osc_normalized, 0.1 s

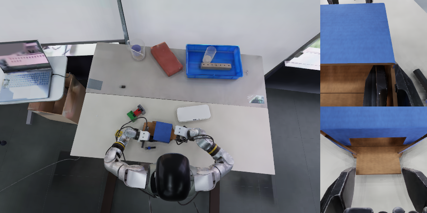R 228 -58 29, 9 56 -83, 99 -16 -1, 53. L 192 65 26, -14 -93 -34, -99 15 -2, 3. Camera 43 50 1084, 32 0 -95, 3 -100 1

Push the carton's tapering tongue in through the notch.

[0.000, 0.000, 0.000, 0.012, -0.004, 0.000, -0.20, 0.000, 0.000, 0.000, 0.000, 0.000, 0.000, 1.00]
